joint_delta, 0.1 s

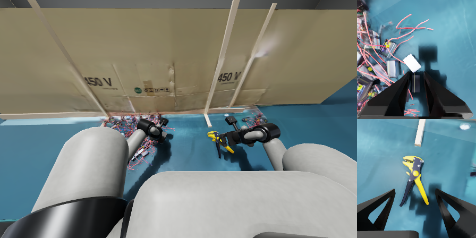R joints 23 38 14 -149 44 84 6, 410 -222 96, 48 15 -87, 28 -96 -1, 90. L joints 4 36 -15 -125 28 75 1, 463 164 25, 37 -17 -91, -45 -90 -2, 32. Torso joints 649. Base. Camera 64 58 611, 70 0 -71, 0 -100 0

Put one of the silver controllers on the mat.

R500500500500500500500501 L501498500501498500498499
